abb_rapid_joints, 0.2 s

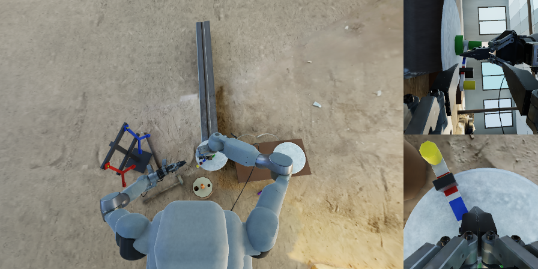R joints -1 61 -64 81 6 -28 -55, 427 -26 166, -6 24 -97, 95 32 2, 0. L joints 43 -52 46 -46 -112 21 73, 395 104 182, 43 -90 8, -4 7 100, 46. Camera 79 -26 1516, 36 1 -93, 0 -100 -1
T_ROB_R: MoveAbsJ [-1.2,61.0,-64.5,81.2,6.3,-28.1,-54.7], vmax, fine, tool0;
T_ROB_R: g_MoveTo 0.0;
T_ROB_L: MoveAbsJ [43.0,-52.1,46.2,-46.3,-111.9,20.6,73.4], vmax, fine, tool0;
T_ROB_L: g_MoveTo 46.3;

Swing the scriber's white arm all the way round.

T_ROB_R: MoveAbsJ [-0.8,60.7,-64.3,82.0,6.4,-28.6,-55.0], vmax, fine, tool0;
T_ROB_L: g_MoveTo 46.8;
